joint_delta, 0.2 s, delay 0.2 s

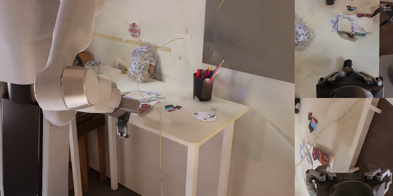R joints -122 70 24 122 101 9 19, 253 -230 -31, 71 5 -70, -69 -6 -72, 102. L joints 23 -36 27 -89 -20 19 66, 451 116 95, -2 -64 -77, -100 4 0, 0. Camera -837 -779 596, 84 38 -39, 41 -91 0

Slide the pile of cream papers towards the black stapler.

R483496503524499503515500
